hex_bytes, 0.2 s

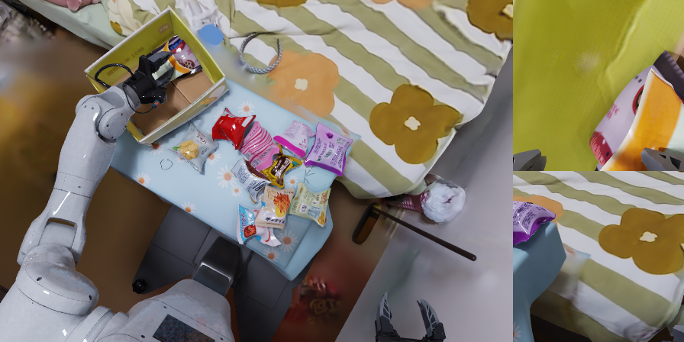R 338 794 -266, 9 58 81, 99 1 -12, 79. L -243 934 350, 53 48 70, -12 86 -50, 47. Camera 1039, 0 100 5, 100 0 0

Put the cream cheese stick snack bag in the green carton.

8008008008008008000008027F775B80080080063F
